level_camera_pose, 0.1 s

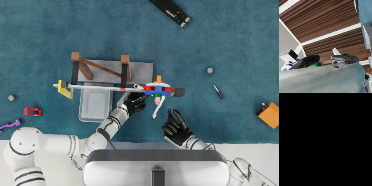R 120 1009 127, -24 -30 92, -44 88 17, 24, tips 2 104 109, -9 124 137, -14 82 80, -29 82 69, -48 84 66. L 39 1001 199, 82 -33 48, 2 84 55, 9, tips -6 101 104, 13 110 133, 14 82 75, 29 81 63, 47 85 58. Camera 1135, 0 98 19, 100 0 0
R530752282476470592456588517024t500500500i500500500m500500500r500500500l500500500 L510750300582467548502584555009t500500500i500500500m500500500r500500500l500500500

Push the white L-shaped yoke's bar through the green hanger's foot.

R530754283464460584475591533032 L510750300582467548502584555000
